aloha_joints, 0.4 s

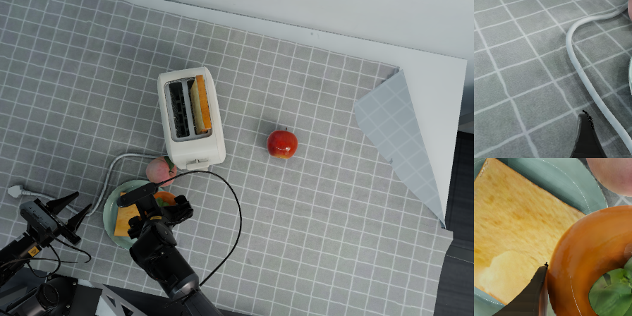R joints 55 112 -92 -4 58 18, 269 65 100, 19 17 -97, 61 -79 -2, 84. L joints 47 84 -6 85 -58 -22, 241 278 62, 76 -42 -50, -48 -88 0, 39. Camera 348 -94 922, 10 2 -99, 21 -98 1
[0.817, 1.468, -0.103, 1.488, -1.020, -0.383, 0.39, 0.952, 1.960, -1.598, -0.072, 1.005, 0.316, 0.84]

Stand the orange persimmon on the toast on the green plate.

[0.817, 1.468, -0.103, 1.488, -1.020, -0.383, 0.40, 1.064, 2.079, -1.734, -0.115, 1.030, 0.415, 0.77]
